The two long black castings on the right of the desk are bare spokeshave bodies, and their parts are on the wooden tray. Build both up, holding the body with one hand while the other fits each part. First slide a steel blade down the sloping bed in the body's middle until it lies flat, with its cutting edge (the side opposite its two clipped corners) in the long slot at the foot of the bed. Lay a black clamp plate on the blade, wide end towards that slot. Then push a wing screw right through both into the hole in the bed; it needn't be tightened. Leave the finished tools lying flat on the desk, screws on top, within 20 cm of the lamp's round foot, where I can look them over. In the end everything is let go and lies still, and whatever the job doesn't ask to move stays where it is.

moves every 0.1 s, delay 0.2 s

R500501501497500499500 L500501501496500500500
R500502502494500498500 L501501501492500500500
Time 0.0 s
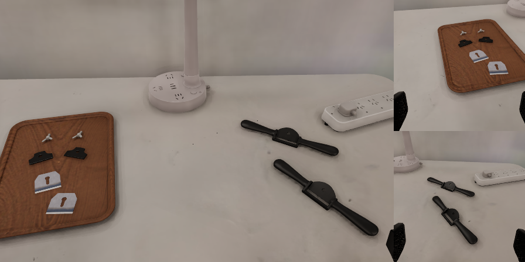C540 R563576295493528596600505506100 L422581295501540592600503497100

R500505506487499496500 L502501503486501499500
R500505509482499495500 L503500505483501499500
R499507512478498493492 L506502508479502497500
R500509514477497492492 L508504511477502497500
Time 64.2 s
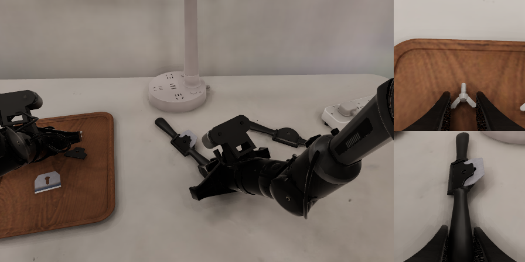C540 R506615359450554568581501559022 L424615379487557581598495520021

R500500500500500500505 L500491500500500500504
L500482499
L505469499498502500500
L509458499498505498500
L509463499498505498500
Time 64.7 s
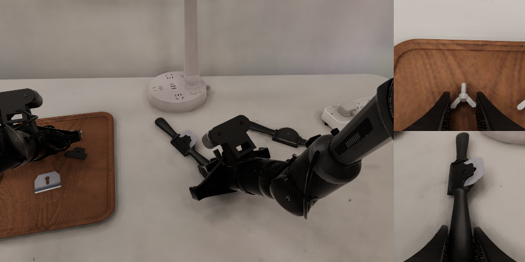C540 R506615359450554568581501559022 L424614378487558581598495519021

L521472498496511496500
L530480497494515494500
L539487495491520494500
L543490495490523495500
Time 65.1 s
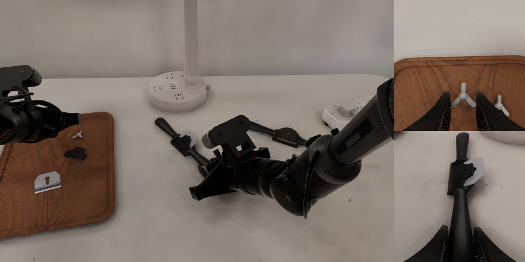C540 R506615359450554568581501559022 L429603378496561579599493511021

L544493494490524498500
L544494494490525499500
L543495493490524501500
L543497493489524502500
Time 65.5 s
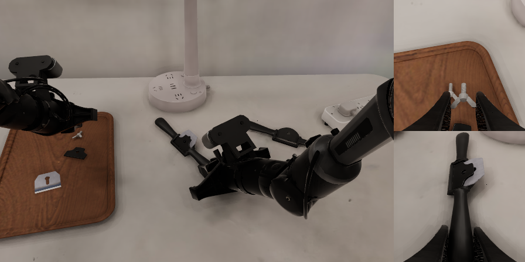C540 R506615359450554568581501559021 L443601376518569570598487488021

L544500491488523504500
L545501490488524506500
L544501490489523507500
L543501490490523509500
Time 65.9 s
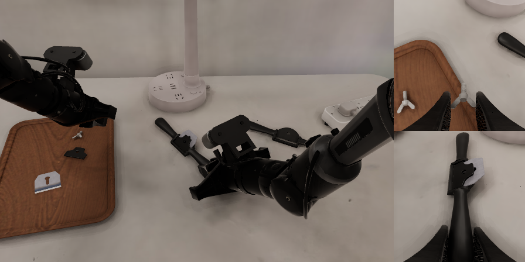C540 R506615359450554568581501559021 L456600375533577555592487464021

L542500491491522511500
L542500491491522512500
L542501491492521514500
L541502490494520515500
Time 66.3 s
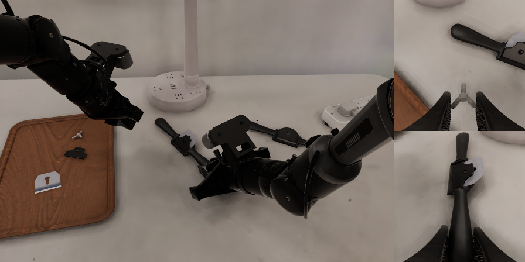C540 R506615359450554568581501559021 L470600373536585537581490443021

L528502491496513511500
L524504493497510509500
L521504496498508508500
L520504498499508508500
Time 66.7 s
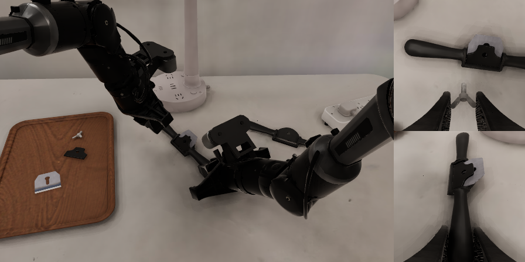C540 R506615359450554568581501559021 L482601371530592525569497427021

L515503497499506506500
L512504497499504504500
L509505499
L508506500
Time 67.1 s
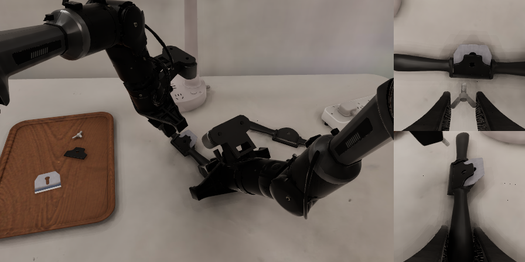C540 R506615359450554568581501559021 L488603371525594522563502422021

L507506500
L506505500500501501500
L508504499
L509503499
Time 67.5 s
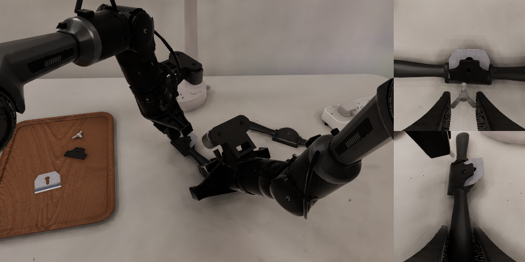C540 R506615359450554568581501559021 L489606371523595521562502422021

L508502498
L506499499
L504498499
L502497499
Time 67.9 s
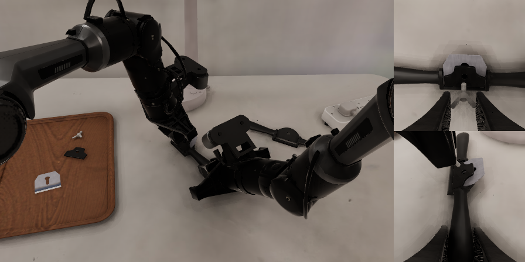C540 R506615359450554568581501559021 L491608371522595521562503421021

L502497498
L502497499
L502497499
L501497499
L501498499
L501498499
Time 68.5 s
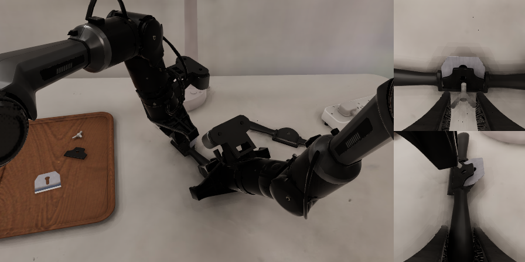C540 R506615359450554568581501559021 L492608371522595521562503421021

hold
hold
hold
hold
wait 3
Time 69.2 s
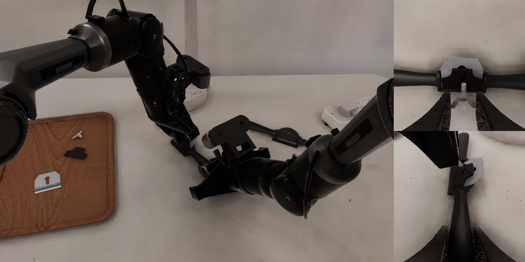C540 R506615359450554568581501559021 L492608371523595522561503421021

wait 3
L501502501500500499500
L502504502
L503506503500500498500
L503507504
L503508504
L503508504
L503507504
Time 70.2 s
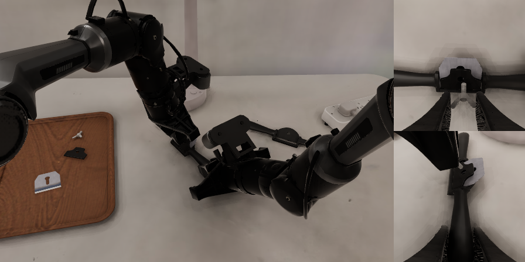C540 R506615359450554568581501559021 L492608371523595521562502421021

L503505504
L503503504
L503502504
L503501503
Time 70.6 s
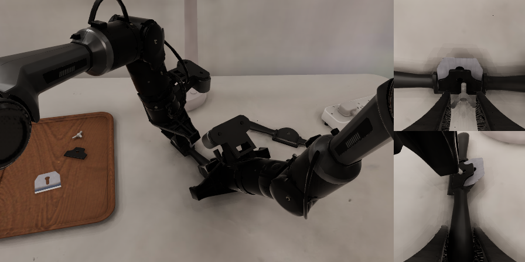C540 R506615359450554568581501559021 L492610371523595520562502421021

L503501503
L502501503
L501501502
hold
hold
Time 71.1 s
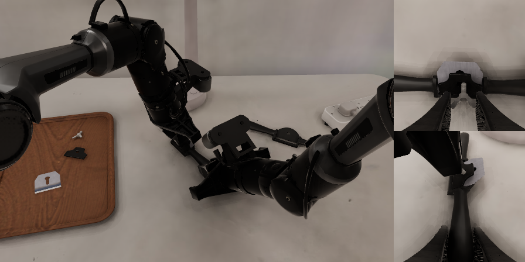C540 R506615359450554568581501559021 L493610372524595521562502421021

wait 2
L499501501
L499502501
L499501501
L498502501
L498502501
L498502501
L498502500
L498502500
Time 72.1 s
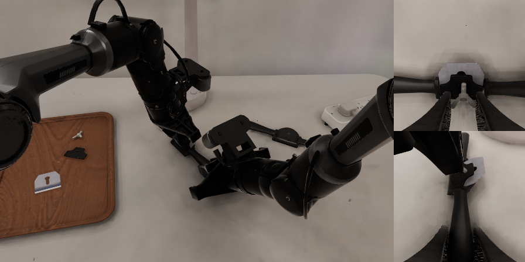C540 R506615359450554568581502559021 L493610372525595522562502421021

L498501500
L498500500
hold
hold
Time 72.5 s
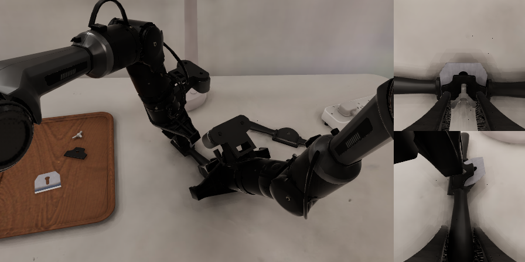C540 R506615359450554568581502559021 L493611373524595521562502421021

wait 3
L500499500
hold
L501499500
L501499499
L502499499
L503499499
L503499499
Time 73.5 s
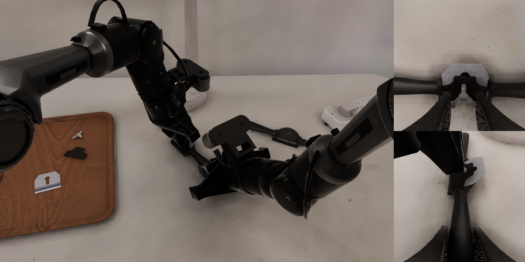C540 R506615359450554568581502559021 L493611373525595522562502421021

L504499499
L504499499
L504499499
L503499499
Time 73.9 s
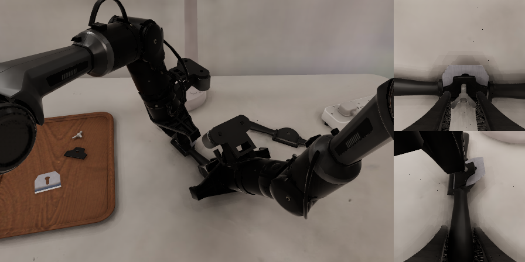C540 R506615359450554568581502559021 L493610373524595521561502421021

L503499499
L502499499
L502500499
L502500498
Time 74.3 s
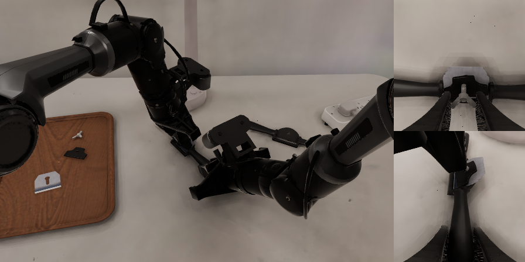C540 R506615359450554568581502559021 L493610374525595521561502421021

L501500499
hold
hold
hold
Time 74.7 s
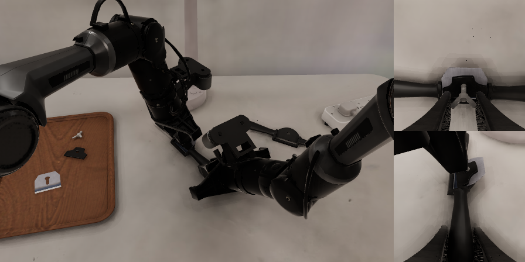C540 R506615359450554568581502559021 L493610373525595521562502421021

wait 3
L500501500
hold
L500502500
L499503501
L499503501
L499504501
L499505501
L499505501
L499506501
L499506501
L500505501
L500503502
L500503501
L499503501
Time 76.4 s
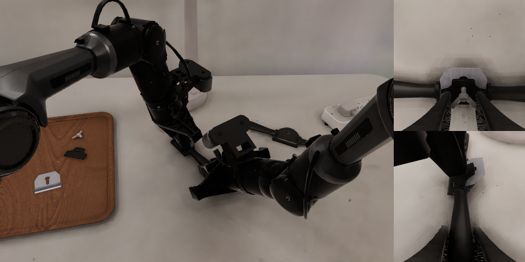C540 R506615359450554568581502559021 L494611373524595521562502421021

L500503501
L500502501
hold
hold
hold
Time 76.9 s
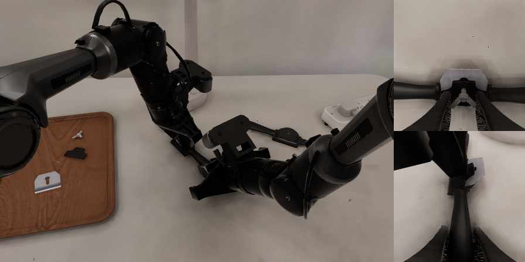C540 R506615359450554568581502559021 L494611373524595521562502421021

hold
L500502501
L501502501
L502503502
L503504502
L502503501
L502503500
L502503500
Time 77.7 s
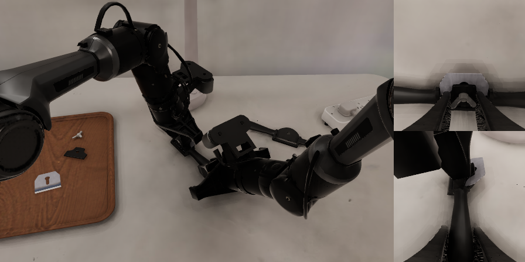C540 R506615359450554568581502559021 L494612374525594522561502421021

L502502500
L501502501
L501503500
L502502500
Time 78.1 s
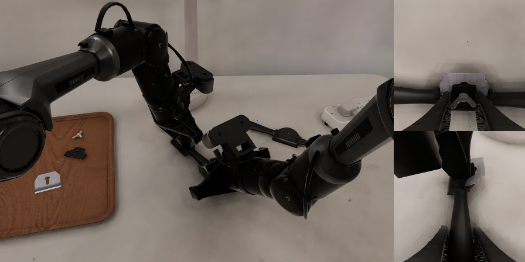C540 R506615359450554568581502559021 L494612374525595521561502421021

L501502500
L501502500
L501502500
hold
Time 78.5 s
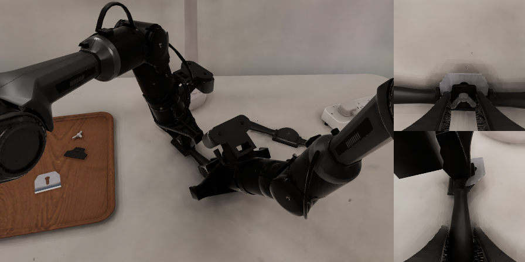C540 R506615359450554568581502559021 L494612374524595521562502421021

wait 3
L500500500500500500514
hold
L499499500500500500507
L498496499
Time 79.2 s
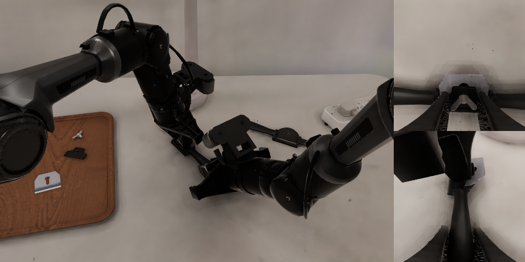C540 R506615359450554568581502559021 L495613374524595522562502421028

L498497499
L498497499
L498496499
L495492497
L492488495
R500500499500500500521 L488481494
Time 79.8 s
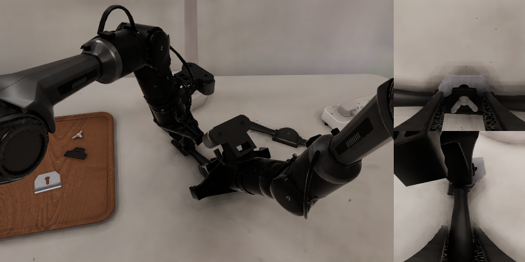C540 R506615359450554568581502559021 L495613374525594522562502421033

R500500500500500500521 L486473494501500499500
R500500500500500500513 L478473493499493499500
L469475493497487499500
R501493500 L464482492495482499500
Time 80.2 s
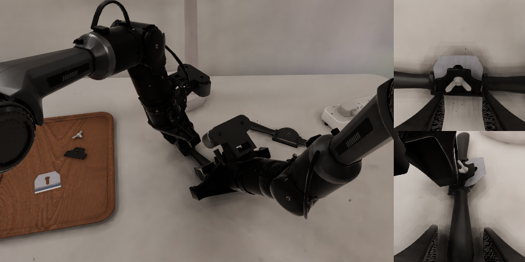C540 R506615359450554568581501559041 L492611370523595519562501422033

R501486500 L461486492494479500500
R505478501500501498500 L461489491494478501506
R508475501499502495500 L460490491494478501506
R518483503498503488500 L460490489494478501506
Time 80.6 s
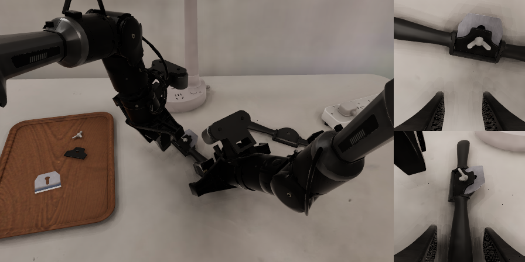C540 R506612359449553568581500559041 L482608367520597517575496434033

R527492506497504481500 L459490489494478502500
R534500509496503477500 L459490489495477502500
R539503511494503475500 L459490488495477502500
R543503512491503476500 L460490488495477502505
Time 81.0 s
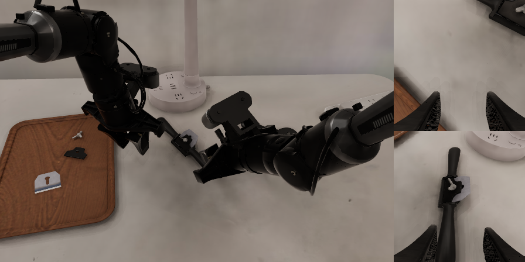C540 R510605360458559569580490559041 L470608363514598514589493455039

R546502512489502477500 L460491489496477502506
R546502511487502481500 L461491489496478502506
R535502507489500487500 L472491492498485501500
R534502506486498489500 L473491492498485501500
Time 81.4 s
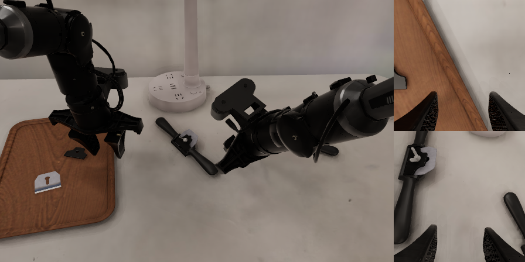C540 R522605364476573564576473559041 L459607359509599511597494479045

R524504503488499494500 L480491494499489501500
R531505505486497494500 L476491494498486501500
R537508506482495495500 L471491492498484502500
R534508505483495497500 L474491493498486502500
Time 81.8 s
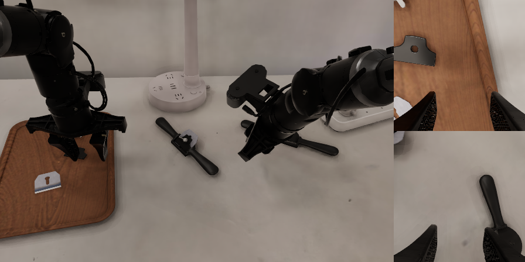C540 R531603367484581556571471564041 L452607357506599509600494494047

R536508505483492500500 L471493492498484502508
R535508504484490503500 L471495491498484502508
R529508503486490504500 L474495491499486502500
R526507501488490506500 L475496493499487502500
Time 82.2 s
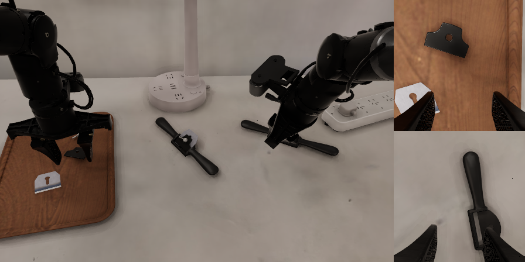C540 R542603371483589542566479572041 L445607355503600508599496511052

R521507501490490507500 L478497494499488501500
R519507500491490508500 L480497495499488501500
R513506499493493506500 L484496497500491501500
R510506498494495506500 L487497498501493501500
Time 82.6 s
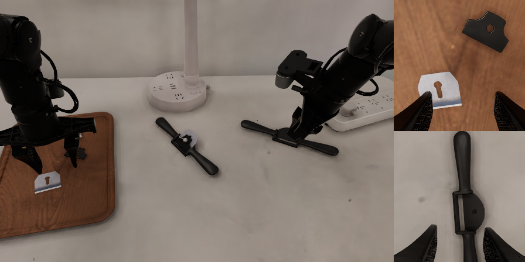C540 R551603374474592530558489581041 L438608352500600505597498525054

R507506498495496505500 L489498499501495501500
R507506498496496505500 L489499500501495501500
R507507497496496505500 L490499501501496501500
R506506497496497505500 L490499501501496501500
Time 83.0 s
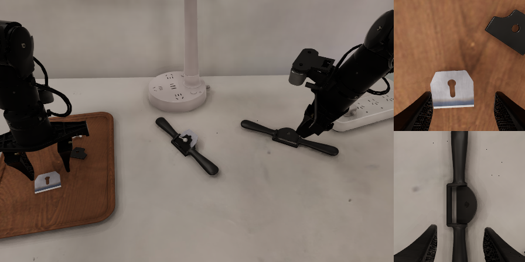C540 R555604375469591526553494585041 L436610351499600504595499532054

R505507497496497505500 L492501501501497501500
R505507498496498504500 L493503501
R504507497497498504500 L494502501
R502506496497499503500 L495501501
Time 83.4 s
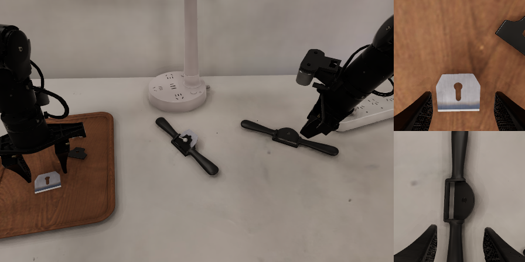C540 R557605376465590524549496587041 L434611351499600504594500535054

R501505496497500503500 L495499501
R500505496497500502500 L495498501
R500505496497500502500 L495497501
R501505496497500502500 L495497500
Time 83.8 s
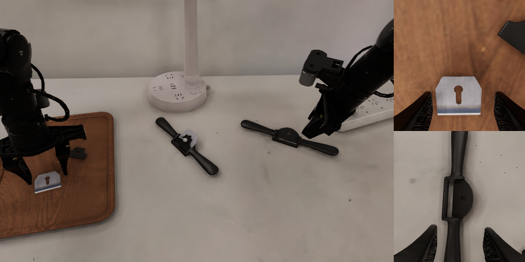C540 R557605376464590524548497588041 L434612351499600504594500535054

R501504497497501502500 L496497500
R501502498 L497498500
L499498500
L500498500
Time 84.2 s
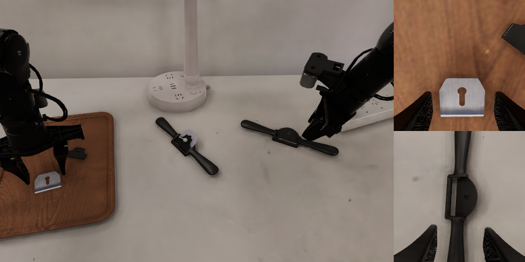C540 R558606375462590521548499588041 L433612351498600504593500536054

L500498500
L500498500
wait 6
R499507500
R498513499
R498512499
R498515499
R498515499
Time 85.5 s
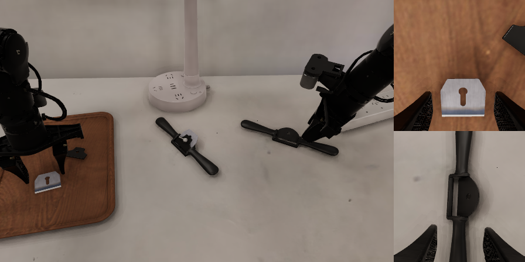C540 R557607374461590521549501587041 L433612351498600505593500536054

R498515500501498499500
R498514499
R498514499
R498513500
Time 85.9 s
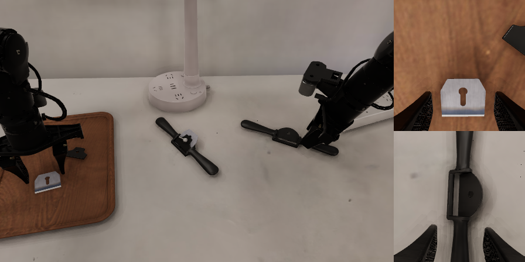C540 R557610374461590521549501587041 L433612351498600505593500536054

R497512500
R497510499
R497508499
R497506499
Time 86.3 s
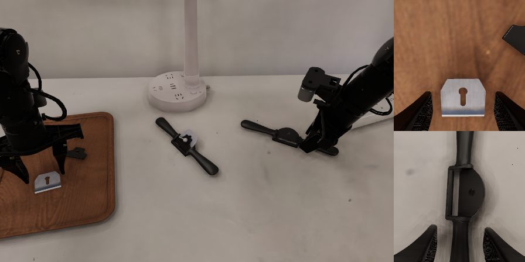C540 R558614374461590521549501587041 L433612351498600505593500536054

R497505499
R497505499500499499494
R497505499500499499494
R497504499500499500488
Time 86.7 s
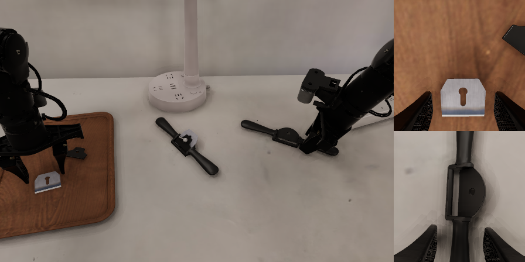C540 R558614374461590521549501587040 L433612351498600505593500536054

R498503499500499500488
R499501500500499500488
R499500500500500500488
R500499500500500500488
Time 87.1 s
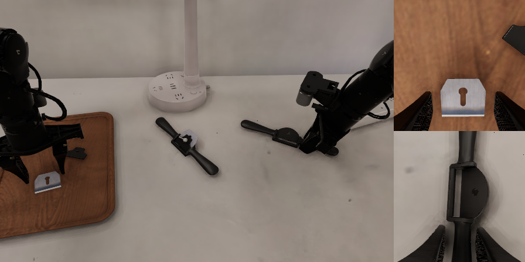C540 R557615374462590520548501588025 L433612351498600505593500536054

R500499500500500500490
R500499500500500500491
R500499500500500500494
R500499500500500500494
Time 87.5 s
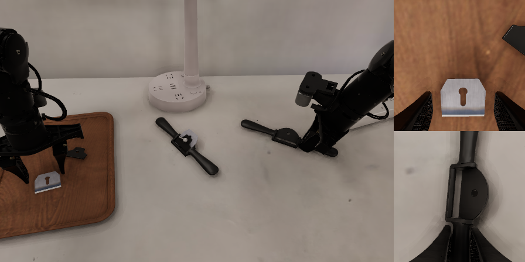C540 R557615374462590520548501588016 L433612351498600505593500536054

R500499500500500500504
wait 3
R500490500
R501481500
R501466500
R501451501
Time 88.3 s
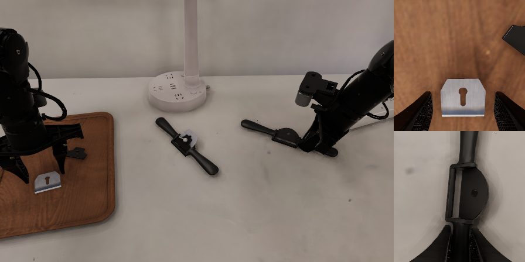C540 R557615374462590520548501588016 L433612351498600505593500536054

R494440502501502499500
R488437501500503499500
R475452499498506497500
R463467496496507496500
